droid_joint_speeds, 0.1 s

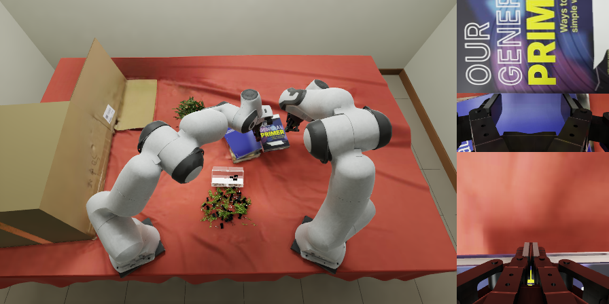R joints -26 20 -30 -126 35 138 12, 542 -325 109, -2 23 -97, -99 -14 -1, 1. L joints 5 42 8 -90 -18 140 2, 513 -158 106, 5 -19 -98, -99 -17 -2, 60. Camera -186 8 1181, 48 -1 -88, -2 -100 1

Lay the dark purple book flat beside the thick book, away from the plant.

[-0.12, 0.01, -0.03, 0.01, -0.02, -0.05, -0.21, 1.00, -0.05, 0.17, 0.00, 0.29, 0.00, -0.07, -0.15, 0.29]
